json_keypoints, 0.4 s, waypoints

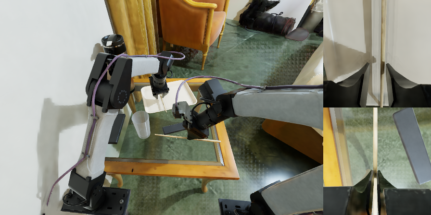R 234 -53 65, 3 64 -77, 100 -6 -1, 6. L 495 96 37, 47 16 -87, 32 -95 0, 27. Camera -88 -2 567, 68 11 -73, 10 -99 -5
{"right": {"points": [230.6, -129.6, 156.9, 221.4, -51.9, 65.0, 247.0, -53.5, 64.6]}, "left": {"points": [439.2, 76.4, 141.1, 502.5, 73.6, 36.5, 487.6, 117.7, 36.7]}}

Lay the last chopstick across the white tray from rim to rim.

{"right": {"points": [280.9, -113.3, 174.9, 314.0, -43.2, 82.8, 330.7, -54.1, 82.6]}, "left": {"points": [406.5, 102.7, 199.2, 477.3, 80.4, 95.3, 449.3, 162.9, 95.1]}}
